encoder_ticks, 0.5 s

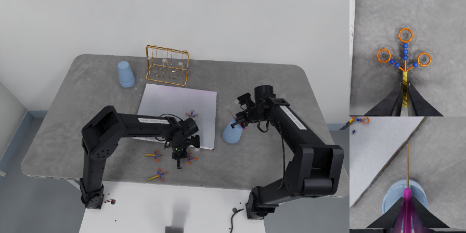R joints 1 83 60 -42 -14 -28, 334 -252 125, 37 25 -89, 55 -84 -1, 8. L joints -55 111 71 -40 7 34, 199 -22 19, -3 -22 -98, -100 -1 3, 4. Camera -166 2 853, 57 2 -82, 6 -100 2
2062,2991,2728,1570,1887,1726,8,1423,3307,2852,1596,2126,2431,4

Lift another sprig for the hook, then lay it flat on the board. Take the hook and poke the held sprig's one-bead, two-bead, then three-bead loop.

2103,2919,2733,1535,1843,1729,0,1483,3213,2939,1469,2234,2254,0
